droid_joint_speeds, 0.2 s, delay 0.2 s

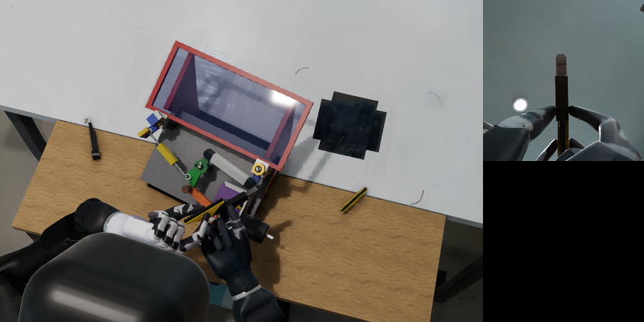R joints -10 -7 35 -21 109 3 -10, 363 1 250, 42 17 89, 60 69 -41, 11, tips 1 94 167, 1 130 179, -12 97 120, -32 101 120, -51 103 119. L joints -23 32 -30 -20 118 5 52, 333 31 258, 77 -58 27, -64 -65 42, 10, tips -13 113 154, -13 152 159, 5 116 106, 20 117 104, 41 119 105. Camera -16 -147 1315, 39 13 -91, 31 -95 0

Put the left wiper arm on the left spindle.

[-0.01, -0.01, -0.01, -0.01, 0.01, 0.00, -0.02, 1.00, 0.000, 0.000, 0.000, 0.000, 0.000, 0.000, 0.000, 0.000, 0.000, 0.000, 0.000, 0.000, 0.000, 0.000, 0.000, 0.00, 0.00, 0.00, 0.01, 0.00, 0.02, 0.03, 0.62, 0.000, 0.000, 0.000, 0.000, 0.000, 0.000, 0.000, 0.000, 0.000, 0.000, 0.000, 0.000, 0.000, 0.000, 0.000]
